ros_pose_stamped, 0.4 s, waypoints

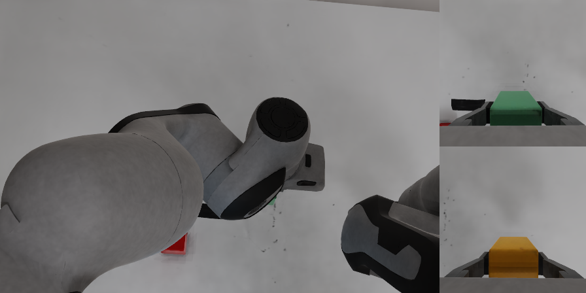R 324 -362 110, 1 0 -100, 2 -100 0, 47. L 400 -128 81, 0 0 -100, -3 -100 0, 47. Camera 140 -59 898, 38 2 -93, 5 -100 0
right_pose: {position: {x: 0.3245, y: -0.3621, z: 0.1098}, orientation: {x: 1.000, y: 0.011, z: 0.004, w: 0.001}}
right_gripper: {position: 0.0472}
left_pose: {position: {x: 0.3998, y: -0.1275, z: 0.0806}, orientation: {x: -1.000, y: 0.017, z: 0.001, w: 0.001}}
left_gripper: {position: 0.0471}

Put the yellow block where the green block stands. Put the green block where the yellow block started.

right_pose: {position: {x: 0.3195, y: -0.3737, z: 0.1111}, orientation: {x: 1.000, y: 0.001, z: 0.003, w: 0.001}}
right_gripper: {position: 0.0035}
left_pose: {position: {x: 0.3988, y: -0.1378, z: 0.0807}, orientation: {x: -1.000, y: -0.005, z: 0.001, w: 0.001}}
left_gripper: {position: 0.0028}
